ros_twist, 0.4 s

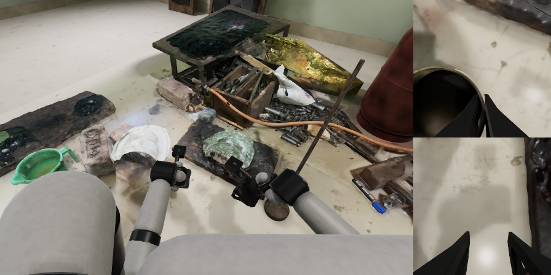R 400 -39 133, 29 41 -86, 81 -58 0, 39. L 486 165 75, 49 -7 -87, -16 -99 -1, 7. Base. Camera 62 61 741, 69 1 -72, 1 -100 0

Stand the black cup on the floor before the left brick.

right_twist: {linear: {x: 0.000, y: 0.000, z: 0.000}, angular: {x: 0.00, y: 0.00, z: 0.00}}
right_gripper: {position: 0.040}
left_twist: {linear: {x: -0.001, y: 0.145, z: -0.001}, angular: {x: 0.02, y: 0.01, z: 0.12}}
left_gripper: {position: 0.000}
cmd_vel: {linear: {x: 0.000, y: 0.000}, angular: {z: 0.000}}
